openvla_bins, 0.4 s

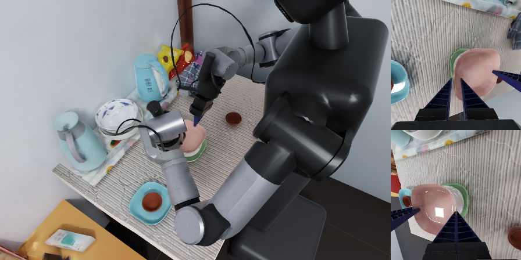R -1 -23 992, -35 70 63, 48 -44 75, 2. L -69 70 919, 4 25 97, 48 -85 20, 24. Camera 894, 0 -60 -80

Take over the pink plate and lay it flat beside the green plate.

129 127 130 128 128 128 0 126 125 107 127 128 127 63
